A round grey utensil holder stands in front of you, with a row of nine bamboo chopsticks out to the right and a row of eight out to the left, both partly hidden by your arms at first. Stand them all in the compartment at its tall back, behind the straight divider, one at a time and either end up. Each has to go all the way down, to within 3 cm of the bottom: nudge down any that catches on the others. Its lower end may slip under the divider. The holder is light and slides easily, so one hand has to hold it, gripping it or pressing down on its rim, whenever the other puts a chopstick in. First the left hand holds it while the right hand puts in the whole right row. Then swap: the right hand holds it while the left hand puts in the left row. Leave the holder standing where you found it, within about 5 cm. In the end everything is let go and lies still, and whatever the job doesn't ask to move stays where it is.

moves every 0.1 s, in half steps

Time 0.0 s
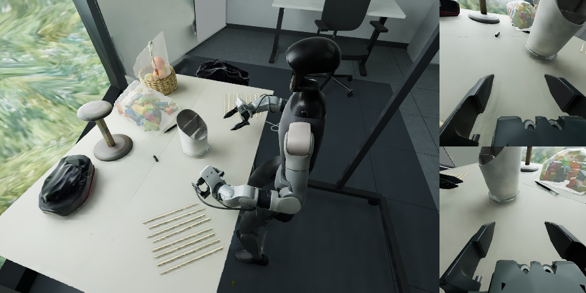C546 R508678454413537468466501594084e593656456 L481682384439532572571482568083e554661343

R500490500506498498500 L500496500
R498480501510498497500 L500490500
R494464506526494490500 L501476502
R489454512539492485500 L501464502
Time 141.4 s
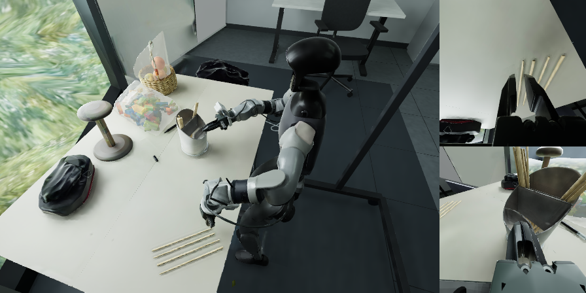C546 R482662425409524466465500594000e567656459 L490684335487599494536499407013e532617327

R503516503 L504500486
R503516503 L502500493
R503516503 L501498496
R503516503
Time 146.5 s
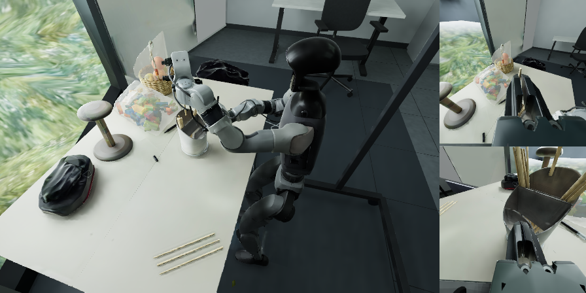C546 R482662425409524466465500594000e567656459 L466598433477514596597502523003e508613366

R503516503 L508488506
R503516503 L503494501
R503516503
R503516503
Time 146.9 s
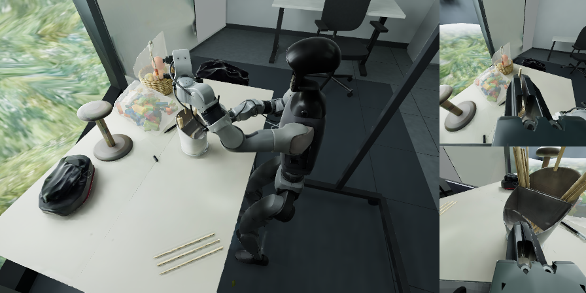C546 R482662425409524466465500594000e567656459 L467597433478513597597503522003e508613366

R503516503
R503516503
R503516503 L501518502
R503516503 L501534502498500501498
R503516503 L502570514490500501498
R503516503 L504592526484500503498
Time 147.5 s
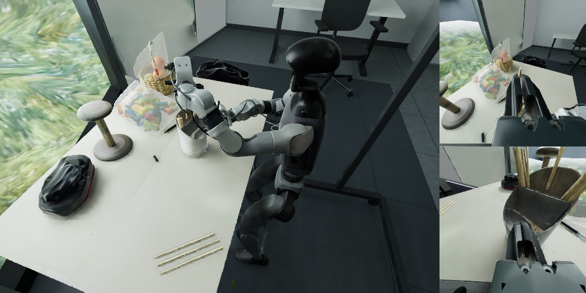C546 R482662425409524466465500594000e567656459 L467606435478517596598503521003e507618365

R503516503 L505612536480500504498
R503516503 L504618539478498505498
R503516503 L503606530483498506498
R503516503 L501596523487498506498
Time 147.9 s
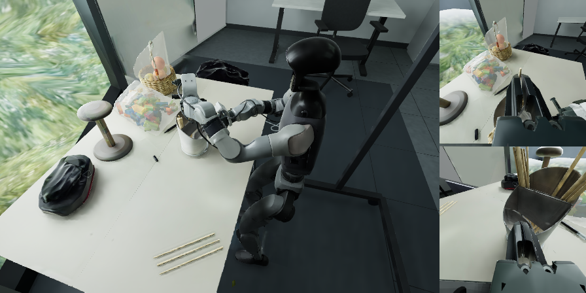C546 R482662425409524466465500594000e567656459 L469627441478528594598507521003e508627367

R503516503 L498566513493498504498
R503516503 L499542509
R503516503 L497518503499498503514
R503516503 L496510499499498503511
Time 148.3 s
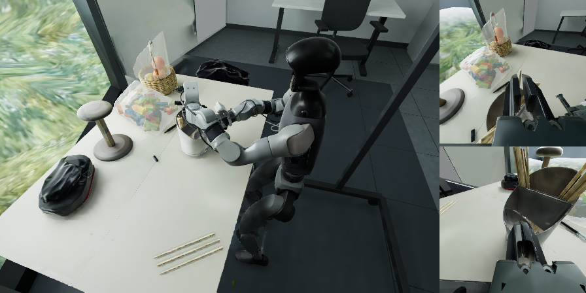C546 R482662425409524466465500594000e567656459 L469634443478530593597509520009e509631367

R503516503 L498500488497500503507
R503516503 L501494477496502506500
R503516503 L509492449487506513500
R503516503 L512492427478510517500
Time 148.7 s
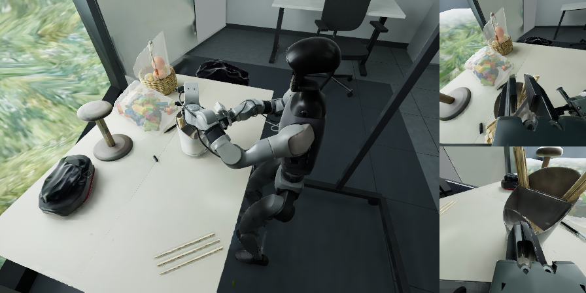C546 R482662425409524466465500594000e567656459 L469632436477533592597516518013e509629362

R503516503 L513502397466516526500
R503516503 L514514382459520530500
R503516503 L512528374456522533500
R503516503 L513536376454524534500
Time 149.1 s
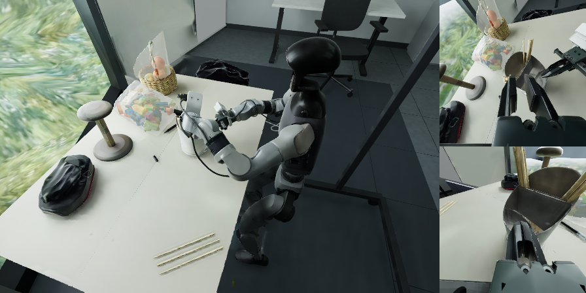C546 R482662425409524466465500594000e567656459 L471635414480551584593536501013e513624348

R503516503 L511544377452524532500
R503516503 L508548375450524533500
R503516503 L508554375449522531500
R503516503 L506556374448522529500
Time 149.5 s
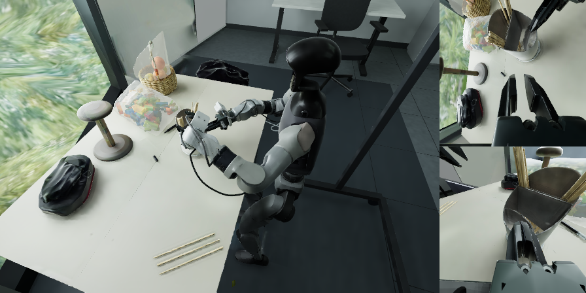C546 R482662425409524466465500594000e567656459 L473644392479571567583549474013e520621337

R503516503 L506558374447520525500
R503516503 L507558372447520524500
R503516503 L511562370445522518500
R503516503 L513564372446522515500
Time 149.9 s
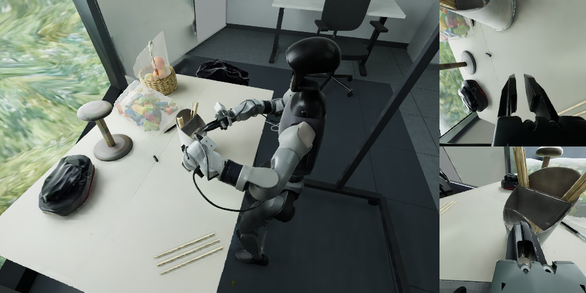C546 R482662425409524466465500594000e567656459 L475655370477587544571546447013e527619331

R503516503 L518568372447522511500
R503516503 L522568371446522507500
R503516503 L529570375446526503500
R503516503 L537572373447528498500
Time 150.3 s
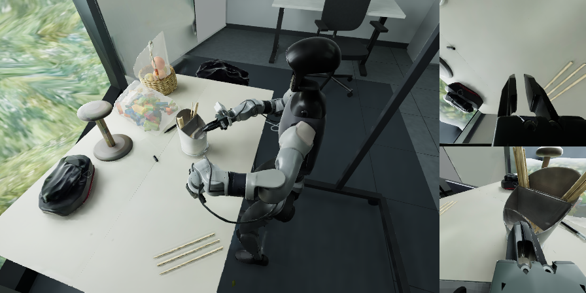C546 R482662425409524466465500594000e567656459 L480668349479596519558528423013e531617328

R503516503 L545572380449528493500
R503516503 L550568389453528490500
R503516503 L551558410463524491500
R503516503 L548548428470520491500
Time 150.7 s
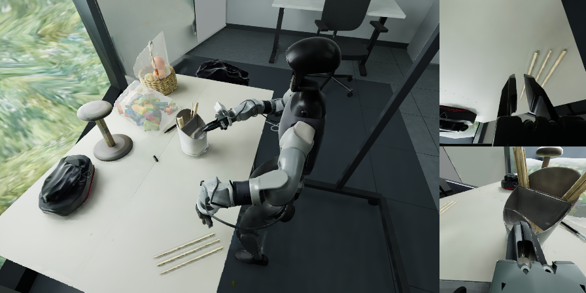C546 R482662425409524466465500594000e567656459 L488680333485599498544505410013e533617327

R503516503 L537534450481514493500
R503516503 L525522467488508495500
R503516503 L514510477491502499500
R503516503 L507504481493498498500
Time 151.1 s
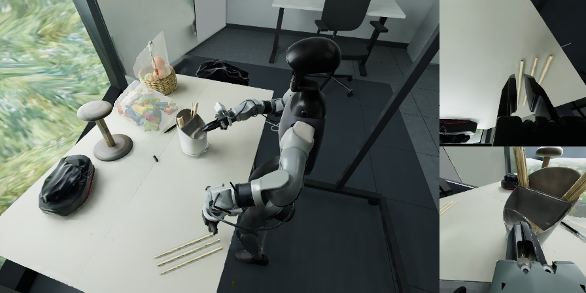C546 R482662425409524466465500594000e567656459 L492684330487599494537499407013e534616326

R503516503 L503500484
R503516503 L503500482
R503516503 L505500482496496499500
R503516503 L503500482496496499500
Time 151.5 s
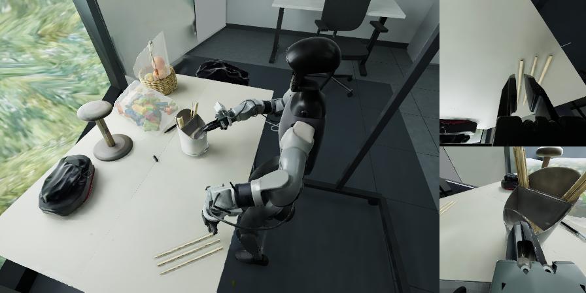C546 R482662425409524466465500594000e567656459 L493684330488599493537498407013e534617326

R503516503 L503500489
R503516503 L499498492
R503516503
R503516503
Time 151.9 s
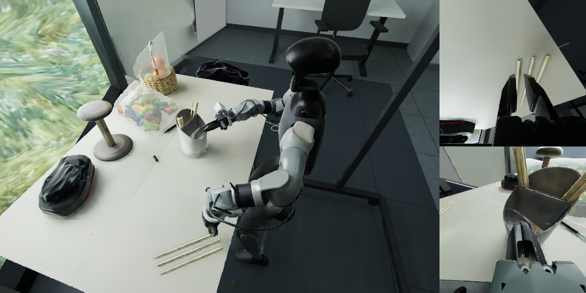C546 R482662425409524466465500594000e567656459 L493684329488599492538497408013e534617326

R503516503
R503516503
R503516503 L499510498
R503516503 L499522498500498500500
R503516503 L500530500
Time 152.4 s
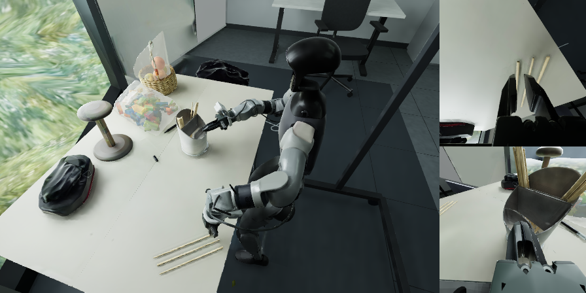C546 R482662425409524466465500594000e567656459 L493686328488599492538497408013e534618326

R503516503 L500532500
R503516503 L502526499
R503516503 L502522499
R503516503 L502514499500498500486
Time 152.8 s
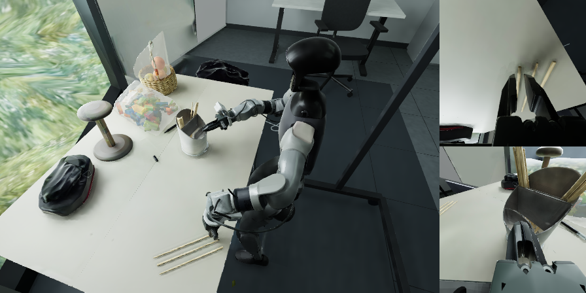C546 R482662425409524466465500594000e567656459 L493690328488599492539497408008e534620326

R503516503 L502508499500498500486
R503516503 L503504501
R503516503 L503504501
R503516503 L503504501
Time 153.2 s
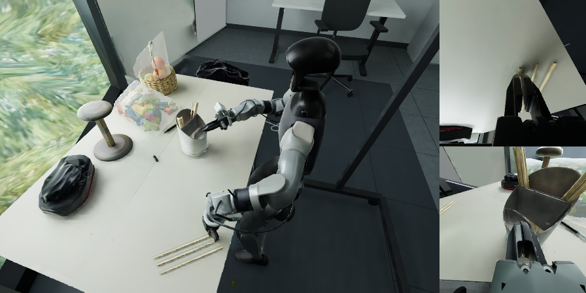C546 R482662425409524466465500594000e567656459 L493690328488599492539497408003e534620326

R503516503 L496494508502498499498
R503516503 L490484514504494501498
R503516503 L479464538513486502498
R503516503 L468448559520480502498
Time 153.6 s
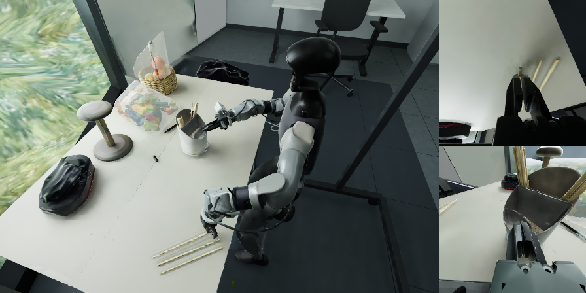C546 R482662425409524466465500594000e567656459 L490687331488599493544499410003e533620327

R503516503 L462426586529470505498
R503516503 L464414604537466505498
R503516503 L473406618545464504498
R503516503 L477402625551466502498
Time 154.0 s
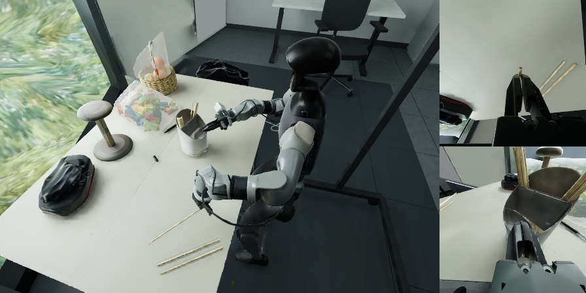C546 R482662425409524466465500594000e567656459 L484673347485598510561517423003e532618328

R503516503 L487400622554466499498
R503516503 L489398623558470496498
R503516503 L494396619559472494498
R503516503 L498394618561474493498
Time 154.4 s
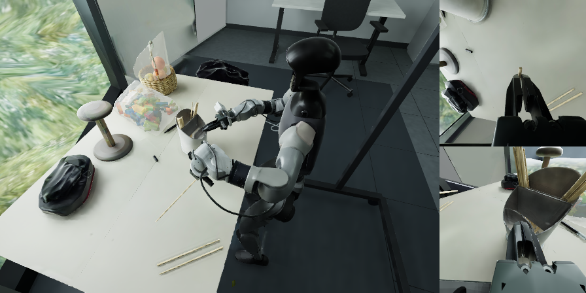C546 R482662425409524466465500594000e567656459 L482656367482591537576537446003e531616328

R503516503 L503392615561476489498
R503516503 L505390612563478486498
R503516503 L505390608563480482498
R503516503 L505390601563482480498
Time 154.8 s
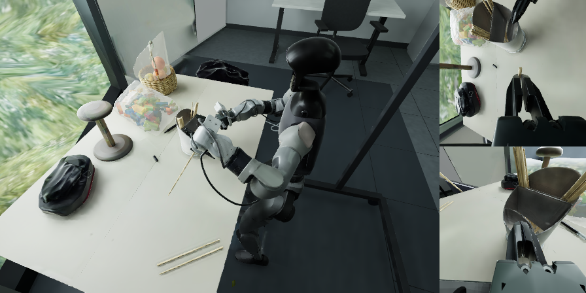C546 R482662425409524466465500594000e567656459 L482638385482574565586544473003e527616331

R503516503 L502386598562482478498
R503516503 L503386596562482476498
R503516503 L500388592560482472498
R503516503 L497390589558484471498
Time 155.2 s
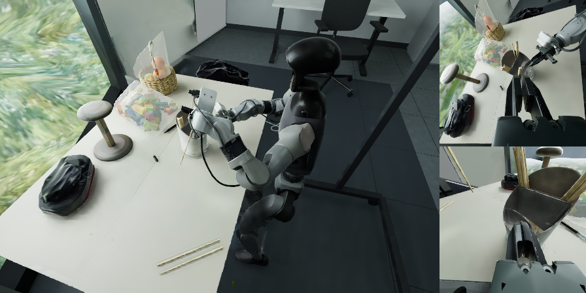C546 R482662425409524466465500594000e567656459 L481619403482549585593536499003e519617338

R503516503 L488392592555484470498
R503516503 L477394591555484468498
R503516503 L463410594546486468498
R503516503 L450424594541486472498
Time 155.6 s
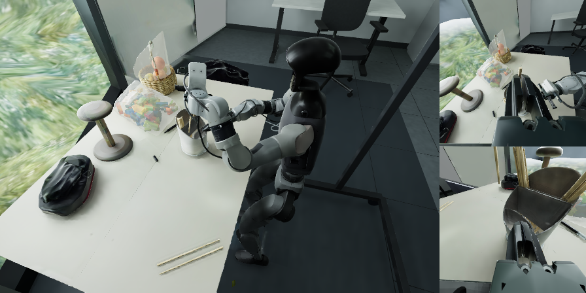C546 R482662425409524466465500594000e567656459 L476602420481524595598515516003e510616352

R503516503 L447450582529490480498
R503516503 L449470569521492487498
R503516503 L458480547511494496498
R503516503 L476484535507498502498
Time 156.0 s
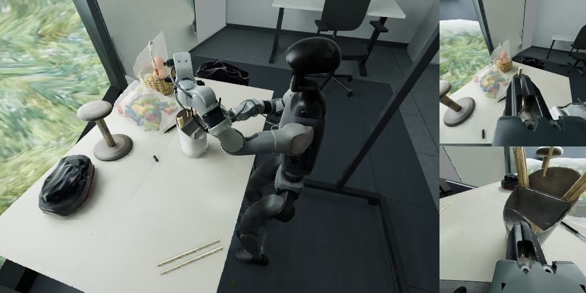C546 R482662425409524466465500594000e567656459 L467599431478515596597501522003e508614364

R503516503 L492484520504500505498
R503516503 L504484513502502506498
R503516503 L512482511502504508498
R503516503 L514480512502504508498
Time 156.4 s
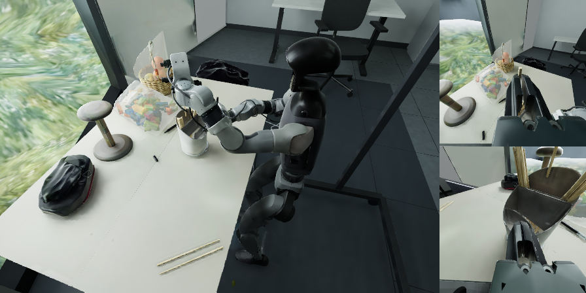C546 R482662425409524466465500594000e567656459 L465599432476515596597500524003e507614366

R503516503 L514480512502504508498
R503516503 L514480512502504508498
R503516503 L511484507502504506498
R503516503 L508488506
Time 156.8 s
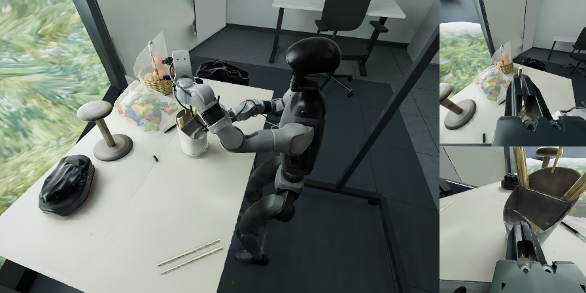C546 R482662425409524466465500594000e567656459 L467597433477514596597503523003e508613366

R503516503 L505494503
R503516503
R503516503
R503516503
R503516503
R503516503 L501516502
R503516503 L501534502498500501498
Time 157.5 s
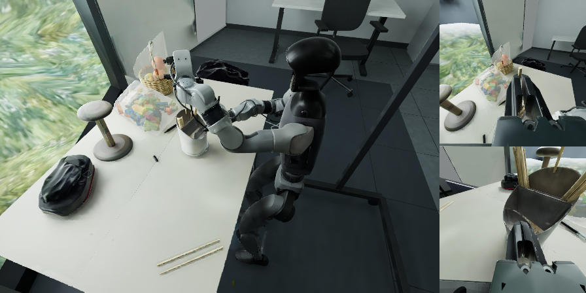C546 R482662425409524466465500594000e567656459 L467599433478514597598503522003e507615366

R503516503 L502570514490500501498
R503516503 L504596526484500503498
R503516503 L505616536478498505498
R503516503 L504622539478498505498
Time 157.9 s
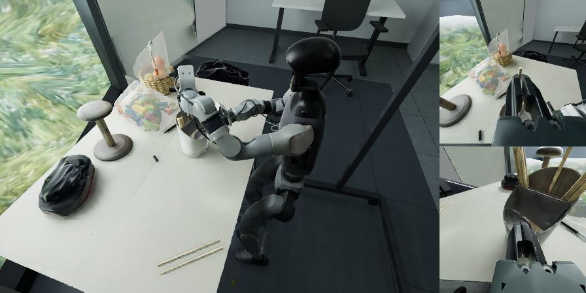C546 R482662425409524466465500594000e567656459 L468616438479523595598505521003e508623366

R503516503 L502610531483498506498
R503516503 L499600523485498505498
R503516503 L498570513491498505498
R503516503 L498546507
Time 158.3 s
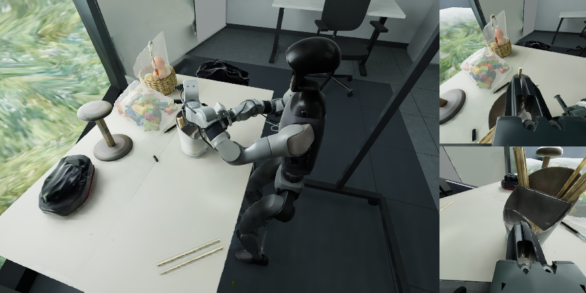C546 R482662425409524466465500594000e567656459 L469632442478529593598509520003e509630368

R503516503 L496524501499498503514
R503516503 L496512501498498501512
R503516503 L500504487499500503507
R503516503 L502500474497502505500
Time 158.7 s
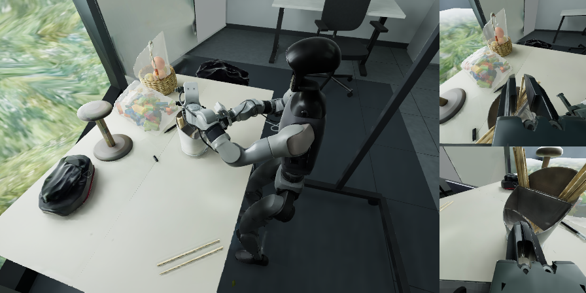C546 R482662425409524466465500594000e567656459 L469634441477530593597511521013e509632366

R503514503 L511494444494508514500
R503514503 L519490422490512522500
R503514503 L524496393484518535500
R503514503 L528504379480524542500
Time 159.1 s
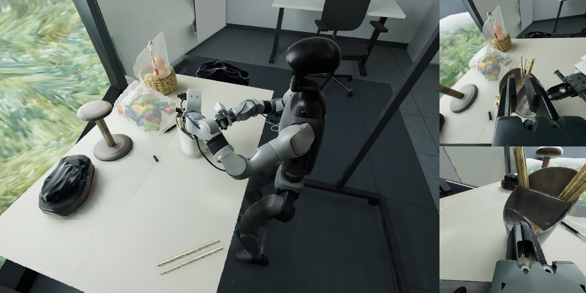C546 R482662425409524466465500594000e567656459 L471634425479535592596526512013e512631353

R503514503 L526516372473526547500
R501514504 L527522374472528549500
R503514503 L523532375465526549500
R503514503 L518538374463522548500
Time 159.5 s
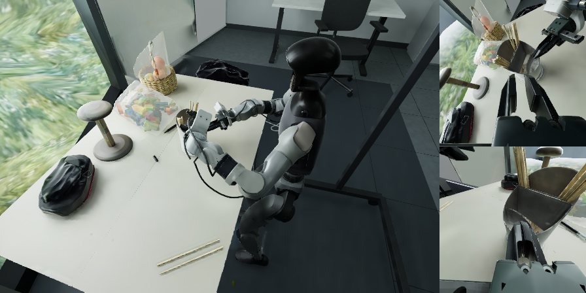C546 R482662425409524466465500594000e567656459 L476641401483548586585551489013e522630337

R503514503 L514544374458520545500
R503514503 L513550372455518542500
R503514503 L513554372448518536500
R501514504 L513556372447516532500
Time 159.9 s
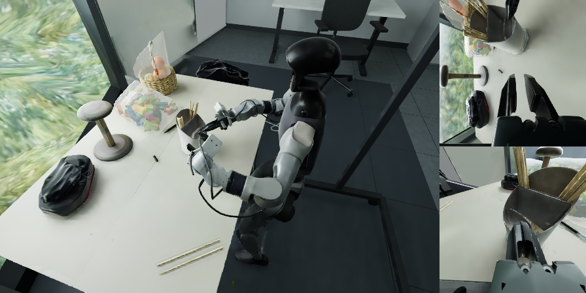C546 R482662425409524466465500594000e567656459 L479652379480567571569561462013e530626329

R503514503 L513558372443516527500
R503514503 L515560371442514521500
R503514503 L517560371440514515500
R503514503 L521562369439514511500
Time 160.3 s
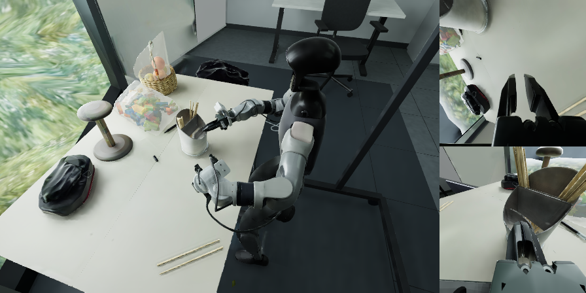C546 R482662425409524466465500594000e567656459 L483664357478586546557550434013e535622326

R503514503 L525562370437518506500
R503514503 L529560369435518500500
R501514504 L537560373437518495500
R503514503 L544560375438518491500
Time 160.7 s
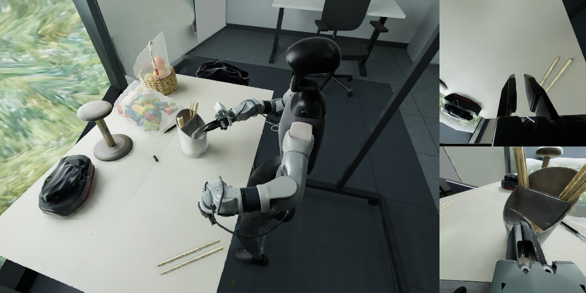C546 R482662425409524466465500594000e567656459 L489675336482597514546521414013e537620325

R503514503 L541550399449516491500
R503514503 L538542416460514492500
R503514503 L528530445473508494500
R503514503 L519520462482504497500e511510496
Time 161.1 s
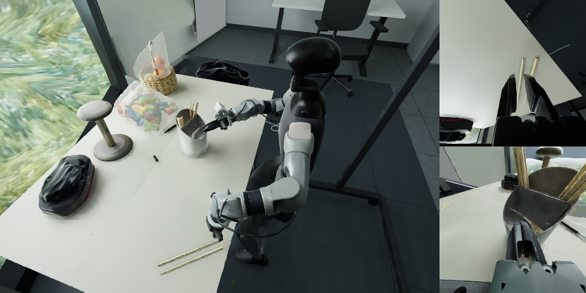C546 R482662425409524466465500594000e567656459 L496683325487599495538500408013e539620324

R503514503 L510510478491500499500e508510498
R503514503 L505504484494498500500
R501514504 L503498484494498500500
R503514503 L504500486496496499500
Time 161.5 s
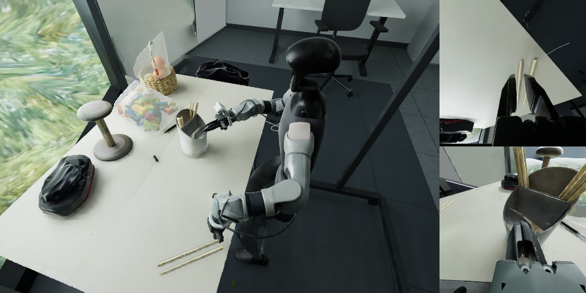C546 R482662425409524466465500594000e567656459 L496684324487599494537499407013e540622323

R503514503 L504500486
R503514503 L504502486
R503514503 L505502488
R501514504 L503500491
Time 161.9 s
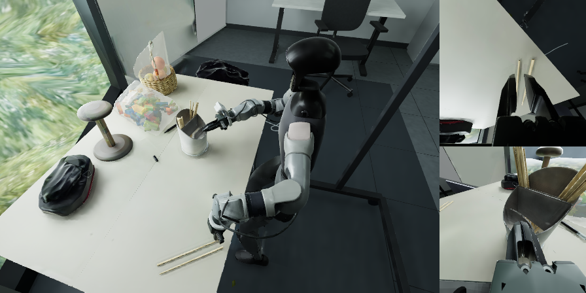C546 R482662425409524466465500594000e567656459 L497684323487599493538498407013e540622323

R503514503 L503500495
R503516503
R503514503
R503514503
R503514503
R503514503 L498510501
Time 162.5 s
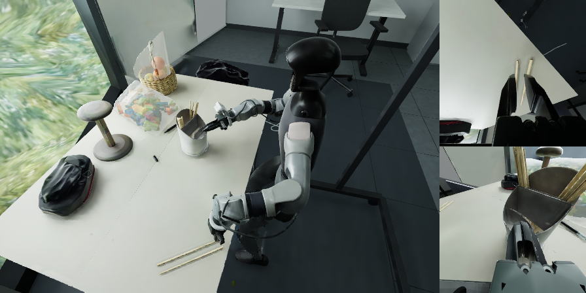C546 R482662425409524466465500594000e567656459 L497684323487599492538498408013e540622323

R503514503 L495522504
R503514503 L497532503
R503514503 L504536501
R503514503 L506528498
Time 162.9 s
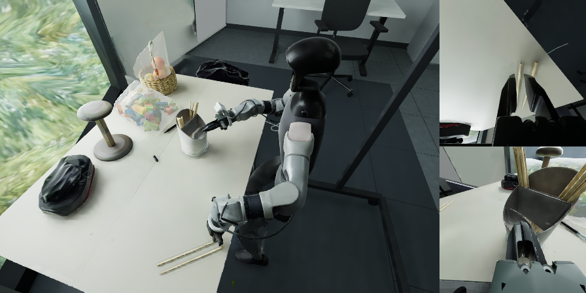C546 R482662425409524466465500594000e567656459 L496688323487599492538498408013e539625324

R503514503 L504522501
R503514503 L501514502499500498486
R501514504 L501508502499502498486
R503514503 L503506501
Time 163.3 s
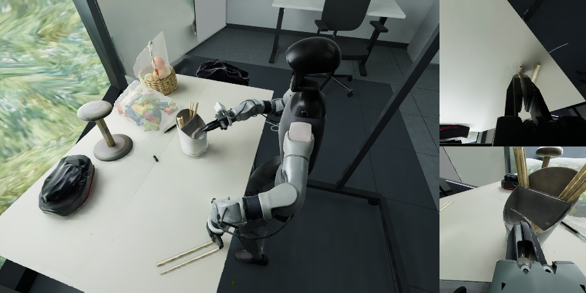C546 R482662425409524466465500594000e567656459 L496690323487599491539497408002e539627324

R503514503 L505506503
R503514503 L503504503
R503514503 L499494509504498499498
R503514503 L491484518506494500498
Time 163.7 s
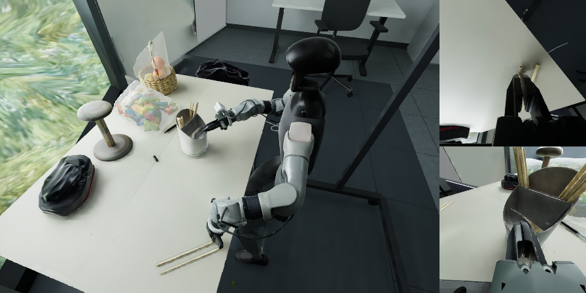C546 R482662425409524466465500594000e567656459 L496689323487599491539497408002e539627324

R503514503 L477464541514482504498
R503516503 L464446558518474509498
R503514503 L456426586529466512498
R503514503 L455412607538462515498
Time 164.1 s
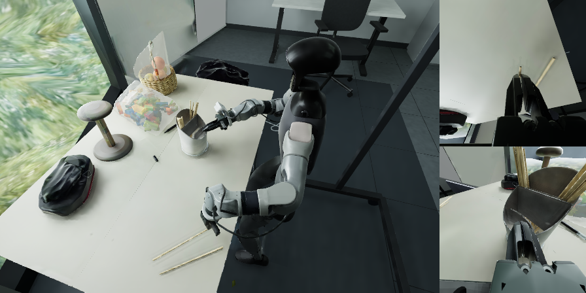C546 R482662425409524466465500594000e567656459 L490681333484599499553508416002e538625325

R503514503 L461402622546460512498
R503514503 L468400624551462509498
R503514503 L475398626556466505498
R501514504 L480396622558470502498
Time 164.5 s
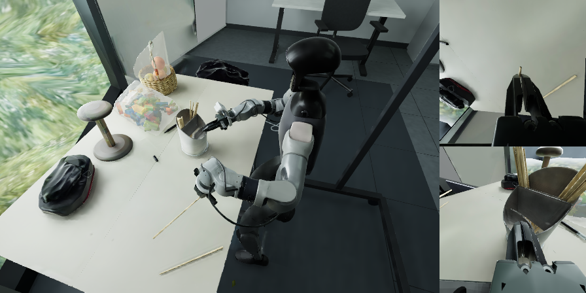C546 R482662425409524466465500594000e567656459 L484664353476595522569533436002e536623325

R501514504 L488396619560472497498e483476507
R503514503 L494398618563476492498e480476509
R503514503 L499404614565478485498
R503514503 L501406613566480483498
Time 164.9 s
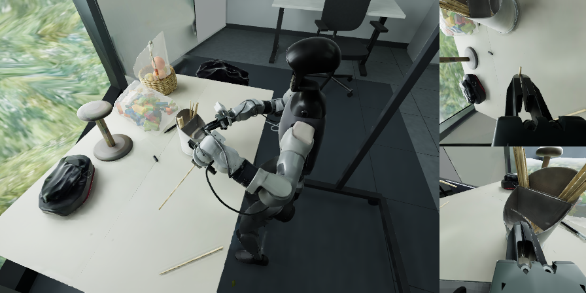C546 R482662425409524466465500594000e567656459 L481644374473581552578550463002e532621327

R503514503 L503406606564482477498
R503514503 L505406601563484473498
R501514504 L504406597564486469498
R503514503 L503406594563486467498
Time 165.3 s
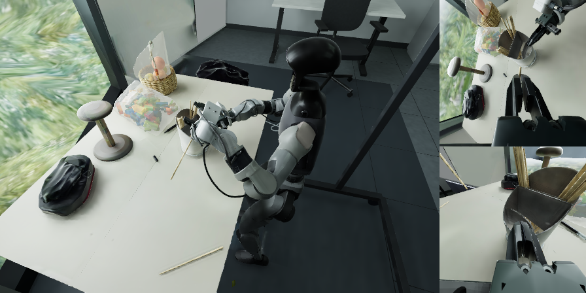C546 R482662425409524466465500594000e567656459 L481626392476559577587548490002e523622334

R503514503 L500404592560486464498
R503514503 L496402592557486463498
R503514503 L488404592554486459498
R501514504 L480408595552488458498
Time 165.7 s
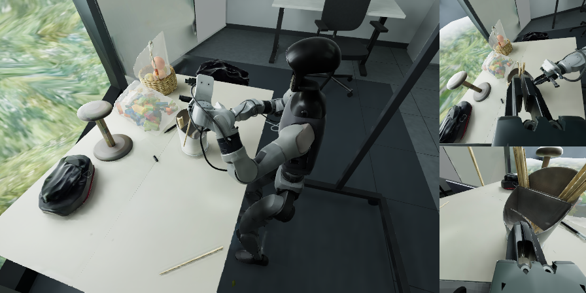C546 R482662425409524466465500594000e567656459 L480608410479532592595529512002e514621346

R503514503 L464422598545490462498
R503514503 L452434599538490467498
R503514503 L447456589524492477498
R503514503 L447478576514494485498
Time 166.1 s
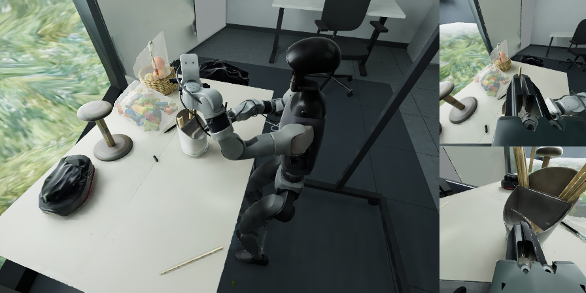C546 R482662425409524466465500594000e567656459 L472598427480515597598505520002e508617362

R503514503 L458492551506494494498
R503514503 L474494536
R503514503 L490490520
R501514504 L502488514502502506498
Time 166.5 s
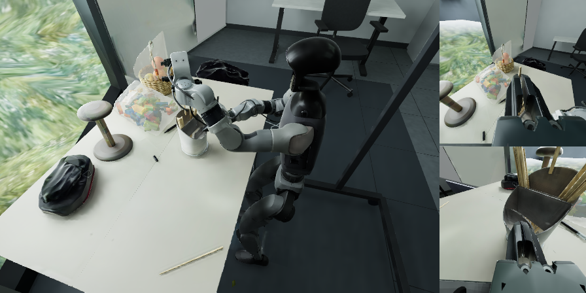C546 R482662425409524466465500594000e567656459 L465599432476514596597501524003e507615368

R503514503 L510486511502504506498
R503514503 L513486513500504506498
R503514503 L514486512500504506498
R503514503 L514484510500504506498
